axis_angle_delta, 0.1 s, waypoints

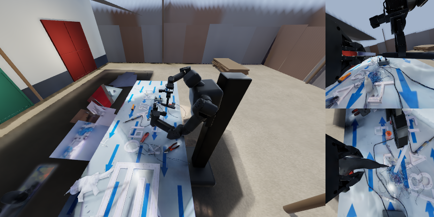R 274 -293 143, 9 17 -98, -3 -98 -17, 55. L 428 -238 190, 14 -98 -14, 24 17 -96, 15. Camera 273 809 944, 4 -79 -61, -100 -5 0

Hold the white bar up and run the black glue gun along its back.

right position: 0.1 0.0 0.1; rotation: 0.77 -0.45 0.45 0.1; gripper: 1.4
left position: 0.0 -0.1 -0.1; rotation: 0.68 0.61 0.41 0.2; gripper: 0.0
